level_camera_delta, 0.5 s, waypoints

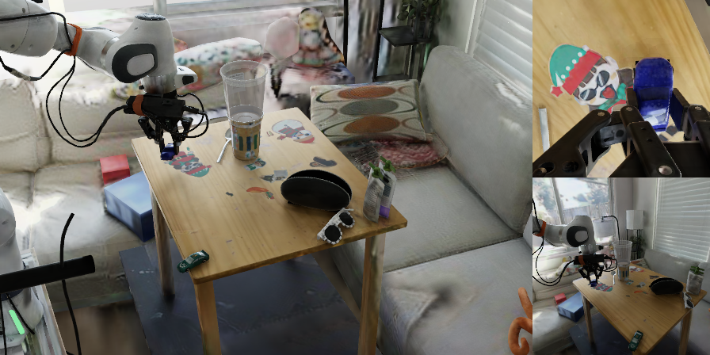R -248 827 1371, 4 100 -1, -98 4 19, 33. Camera 875, 0 56 83, 100 0 0

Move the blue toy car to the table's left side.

R533517615501484505488
